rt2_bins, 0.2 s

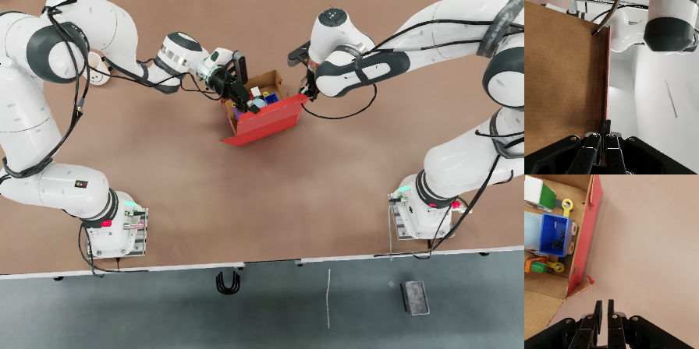R 340 -179 133, -3 1 -100, 56 -83 -3, 11. L 220 22 278, -76 -64 12, 13 4 99, 4. Camera -255 16 1139, 31 0 -95, -6 -100 -1

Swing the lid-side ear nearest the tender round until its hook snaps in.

0 125 136 126 127 128 114 222 128 128 128 128 128 128 255
